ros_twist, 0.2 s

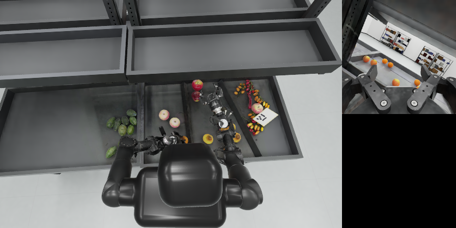R 617 -183 365, 92 37 12, 27 -84 47, 87. L 336 -41 101, 31 -46 -83, 83 55 0, 30. Camera 23 24 1333, 38 2 -92, 2 -100 -1

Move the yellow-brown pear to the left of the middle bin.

right_twist: {linear: {x: 0.000, y: 0.000, z: 0.000}, angular: {x: 0.00, y: 0.00, z: 0.00}}
right_gripper: {position: 0.087}
left_twist: {linear: {x: 0.025, y: 0.013, z: 0.057}, angular: {x: 0.10, y: -0.07, z: 0.04}}
left_gripper: {position: 0.000}
